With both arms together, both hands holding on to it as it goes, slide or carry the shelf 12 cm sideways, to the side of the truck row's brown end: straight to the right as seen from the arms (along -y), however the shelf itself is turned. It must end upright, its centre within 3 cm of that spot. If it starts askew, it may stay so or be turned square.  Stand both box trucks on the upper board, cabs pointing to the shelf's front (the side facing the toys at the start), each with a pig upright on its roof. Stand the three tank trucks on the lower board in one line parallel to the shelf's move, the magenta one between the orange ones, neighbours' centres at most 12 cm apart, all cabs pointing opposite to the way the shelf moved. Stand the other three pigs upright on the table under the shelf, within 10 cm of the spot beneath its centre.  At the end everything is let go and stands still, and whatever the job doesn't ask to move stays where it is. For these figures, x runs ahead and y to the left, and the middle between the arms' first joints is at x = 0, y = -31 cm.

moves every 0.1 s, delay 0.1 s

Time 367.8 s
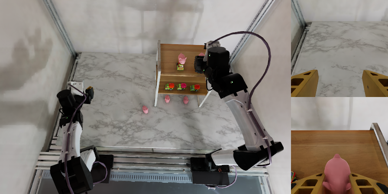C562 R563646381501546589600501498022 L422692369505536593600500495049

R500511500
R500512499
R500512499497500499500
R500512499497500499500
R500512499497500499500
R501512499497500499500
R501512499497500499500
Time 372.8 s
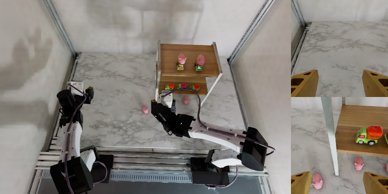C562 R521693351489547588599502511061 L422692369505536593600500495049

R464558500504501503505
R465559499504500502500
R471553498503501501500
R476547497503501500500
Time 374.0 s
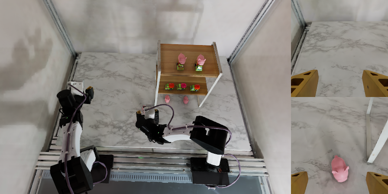C562 R502726351484545588599503517068 L422692369505536593600500495049

R502509498501503496500
R502510498501503496500
R502510498501503496500
R502510498501503496500
R502510498501503496500
R502510498501503496500
R501508498501502496500
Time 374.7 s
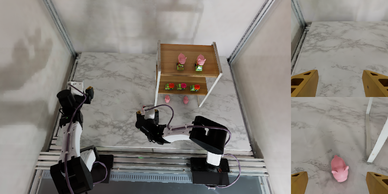C562 R502726351484545588599502516068 L422692369505536593600500495049

R500502499
hold
R499498501
hold
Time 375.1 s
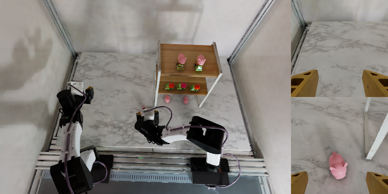C562 R503729350487545588599500515068 L422692369505536593600500495049

hold
hold
hold
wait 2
R502502499
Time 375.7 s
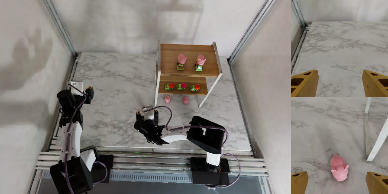C562 R502728350487544589599500514068 L422692369505536593600500495049

R502502499
hold
hold
hold
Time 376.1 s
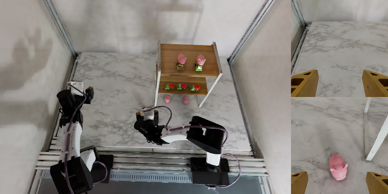C562 R503728350488545589599499514068 L422692369505536593600500495049

R498504506
R495508512500500501500
R493515521
R492519526501500503500
R494520527501500504500
R494518522501499504500
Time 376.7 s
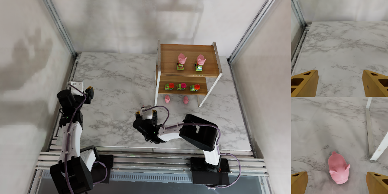C562 R502734353490545589599497513068 L422692369505536593600500495049

R492514515501498504500
R491510511501498504500
R493507509500498504500
R495505508500498504500
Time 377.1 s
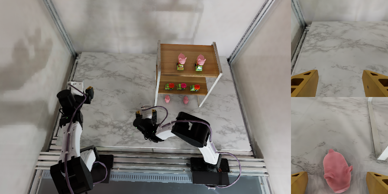C562 R502741357491545589599496512068 L422692369505536593600500495049

R497502507500498503500
R497500507500498503500
R497499506500498503500
R497499506500498503500
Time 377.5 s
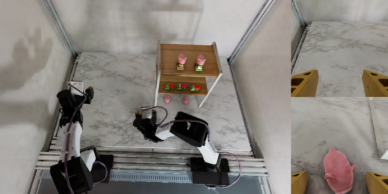C562 R501742358491545589599497512068 L422692369505536593600500495049

R498500506499498502500
R498500505
R498500505
R498500506
R498500506
R498500505
R499500505
R499500505
R499500505
R499501505
R499500505
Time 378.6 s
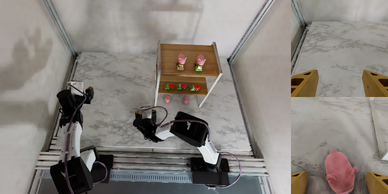C562 R501742358490545589599498512068 L422692369505536593600500495049

R499500505
R498500504
R498499503
R498499503
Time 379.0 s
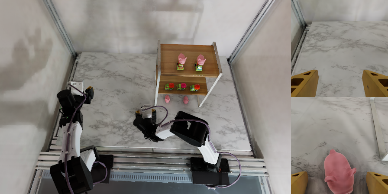C562 R501742358490545589599498513068 L422692369505536593600500495049

R498499503
R498499503
R498499503
R499499503
R499499503
R499499502
hold
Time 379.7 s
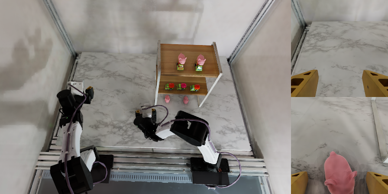C562 R501742359489545588599499513068 L422692369505536593600500495049

hold
hold
R500500500501500501460
R500500500501500501460
R500500500500500500470
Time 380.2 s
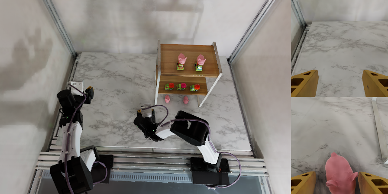C562 R501742359488545588599499514049 L422692369505536593600500495049

R502502500500500500490
R502502499500500499495
R502502499
R502502499
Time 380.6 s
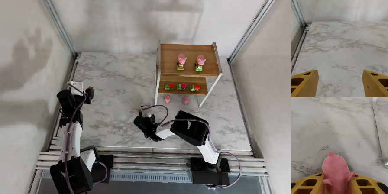C562 R500742359488545589599500514022 L422692369505536593600500495049

R502502499
R503487499
R504472498499500498500
R505449498499501499500
R505427498500501501500
R519436490502503503500
R535458480502505502500
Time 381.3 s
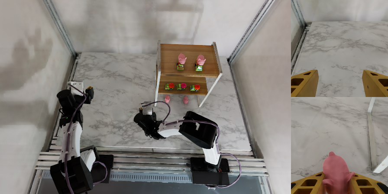C562 R501733359489545588599498514022 L422692369505536593600500495049

R554489469500507498500
R565507464500508496500
R564507468501507498500
R563501476503506501500
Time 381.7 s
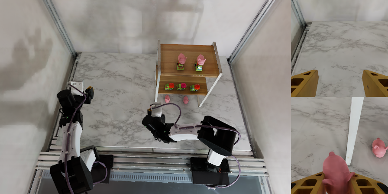C562 R515725351492545589600499510022 L422692369505536593600500495049

R561495493504506504500
R559493506506505506500
R555494521507505506500
R550498528506504506500
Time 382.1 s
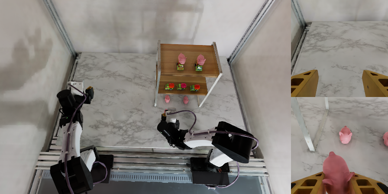C562 R533727347496544590600498505022 L422692369505536593600500495049

R532504532505501505500
R517509533505498505500
R503515529504496503500
R498514524503496503500
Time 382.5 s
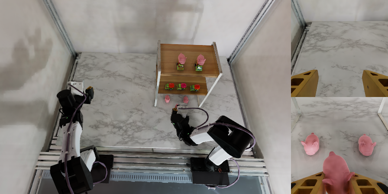C562 R550731357504542591600499495022 L422692369505536593600500495049

R494506518504496504500
R493499516504498504500
R492495511504498504500
R494494507503498503500
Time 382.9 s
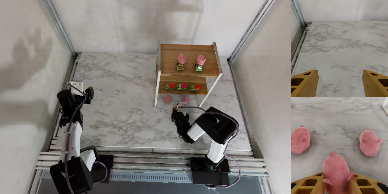C562 R553739362504544590600497497022 L422692369505536593600500495049

R496495503502499502500
R497495502
R497496502
R497496502
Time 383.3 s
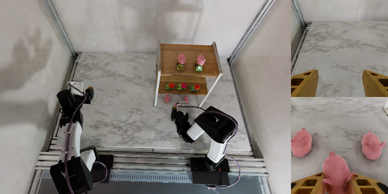C562 R552739363503542590600498497022 L422692369505536593600500495049

R497496502
R497496502
R497496502
R497496502
R497496502
R497496502
R497497501
R498497501
R498497500
R498498500
R498498500
R498498500
R498498500
R498498500
R499498500
R499498500
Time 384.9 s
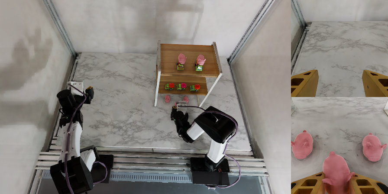C562 R552738364503542591600499497022 L422692369505536593600500495049

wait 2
R498500507500498501500
R497502514
R498505524
R499510529
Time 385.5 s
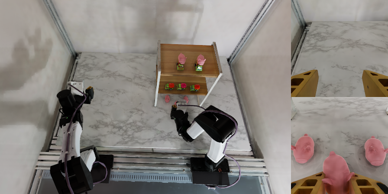C562 R551738366502541591600500498022 L422692369505536593600500495049

R501511524
R501509517
R500506509500499499500
R500505507
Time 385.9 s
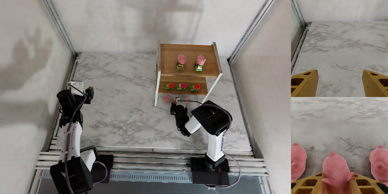C562 R552741374502542591600500498022 L422692369505536593600500495049

R500504504
R501503503
R502502501
R502502501
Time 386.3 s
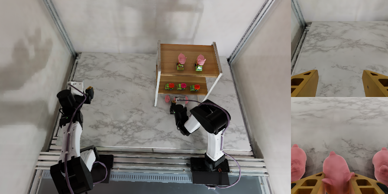C562 R551741375502541591600500498022 L422692369505536593600500495049

R502502501
R502502501
R502502501
R502502501
R501502500
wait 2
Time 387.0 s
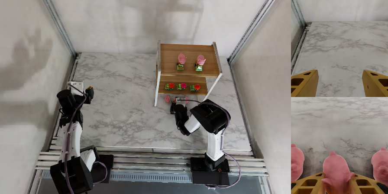C562 R552742375502541591600500498022 L422692369505536593600500495049

hold
R500501500500500500523
R500501500499500500523
R500501500499500500513
hold
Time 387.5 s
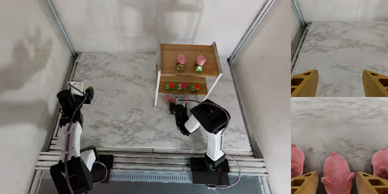C562 R552742375502541591600500498044 L422692369505536593600500495049

hold
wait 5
R503499487499502500500
R505497475500503500500
R508493456498504498500
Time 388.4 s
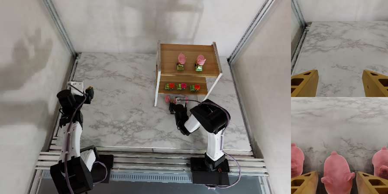C562 R552742374502542591600499498044 L422692369505536593600500495049

R510488442497504496500
R510476442497503495500
R513467449497504495500
R515455458499506496500
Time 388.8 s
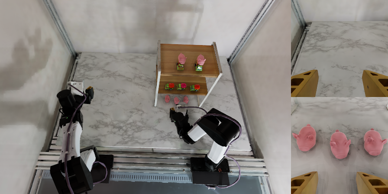C562 R551738361501545590600498500044 L422692369505536593600500495049

R516451462499506496500
R516461466498505495500
R514468473497505494500
R509479481498504495500
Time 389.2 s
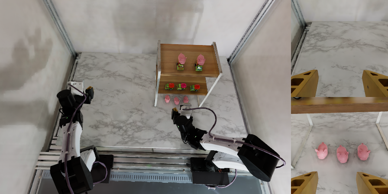C562 R550716350498540592600504500044 L422692369505536593600500495049

R506484486499503496500
R507494491499503496500
R506499495499503496500
R505499497500503497500
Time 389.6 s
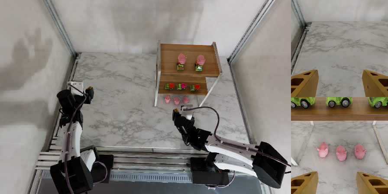C562 R550712346500542591600501500044 L422692369505536593600500495049

R504497498501503498500
R503496499502502499500
R502495499502502500500
R502495499502502500500
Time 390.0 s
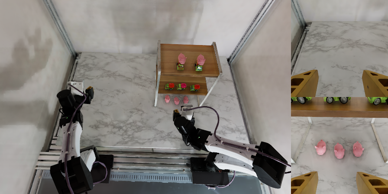C562 R551713346501543590600499499044 L422692369505536593600500495049

R502495499502502500500
R502495499502502500500
R502495499502502500500
R502495499502502500500
R502495499502502500500
R501495499
R501496500
R500496500
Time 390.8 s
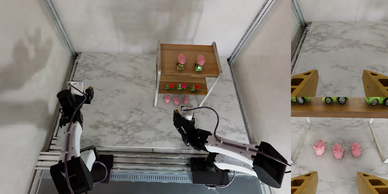C562 R551712345502543590600499498044 L422692369505536593600500495049

R500497500
R500497500
R500497500
R500497500
R500497500
R499497500
hold
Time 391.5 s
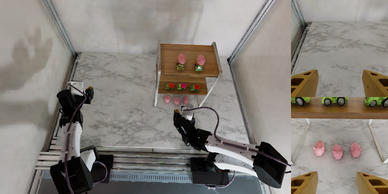C562 R551712345503542591600499498044 L422692369505536593600500495049

hold
hold
hold
hold
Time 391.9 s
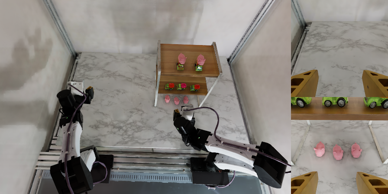C562 R551711345502542591600499498044 L422692369505536593600500495049

hold
hold
hold
hold
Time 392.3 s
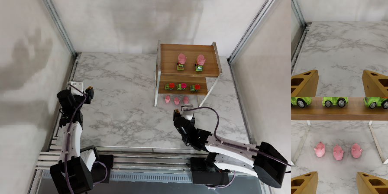C562 R551711345502542591600499498044 L422692369505536593600500495049

hold
hold
hold
hold
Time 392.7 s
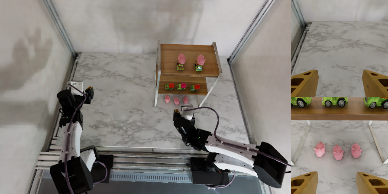C562 R551711345502542591600499498044 L422692369505536593600500495049

hold
hold
hold
hold
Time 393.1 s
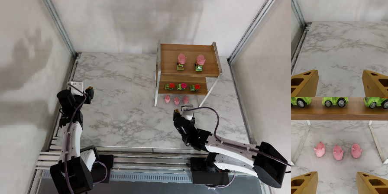C562 R551711345502542591600499498044 L422692369505536593600500495049

done
